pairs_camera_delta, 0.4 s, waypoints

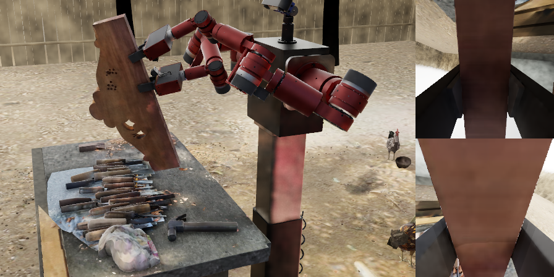R -236 -194 1775, -96 21 18, 4 -56 83, 33. L -257 -292 1712, -87 40 30, -3 55 -83, 32. Camera 876, 0 -94 -34

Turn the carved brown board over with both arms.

R: position x=+0 y=+0 z=+0 grip=-33 | L: position x=+0 y=+0 z=+0 rotation rx=+0.2 ry=-0.1 rz=+0.0 grip=+17
